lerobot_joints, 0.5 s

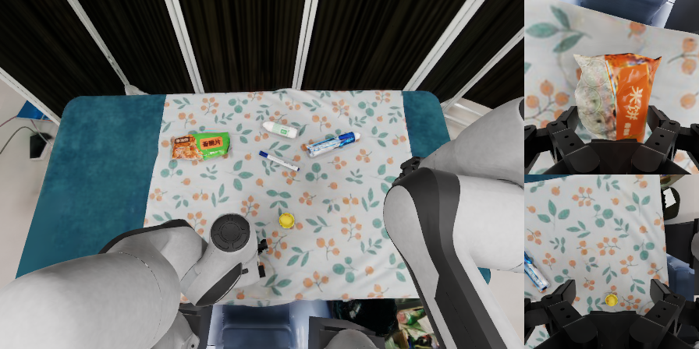R joints -1 -41 0 -152 1 112 46, 332 -256 324, 1 2 -100, -100 4 -1, 85. L joints -37 -7 -2 -174 -5 167 80, 231 65 58, -2 -1 -100, -34 94 0, 78. Camera 154 2 881, 37 4 -93, 10 -99 0
{"right_j1.pos": -0.8, "right_j2.pos": -41.5, "right_j3.pos": -0.5, "right_j4.pos": -152.3, "right_j5.pos": 0.6, "right_j6.pos": 111.6, "right_j7.pos": 46.0, "right_grip.pos": 100, "left_j1.pos": -37.4, "left_j2.pos": -6.8, "left_j3.pos": -2.0, "left_j4.pos": -173.9, "left_j5.pos": -4.7, "left_j6.pos": 166.7, "left_j7.pos": 80.3, "left_grip.pos": 92}

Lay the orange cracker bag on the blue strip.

{"right_j1.pos": -0.8, "right_j2.pos": -41.5, "right_j3.pos": -0.5, "right_j4.pos": -152.3, "right_j5.pos": 0.6, "right_j6.pos": 111.6, "right_j7.pos": 46.0, "right_grip.pos": 100, "left_j1.pos": -27.1, "left_j2.pos": -9.6, "left_j3.pos": 7.1, "left_j4.pos": -174.2, "left_j5.pos": 2.1, "left_j6.pos": 163.9, "left_j7.pos": 90.9, "left_grip.pos": 93}
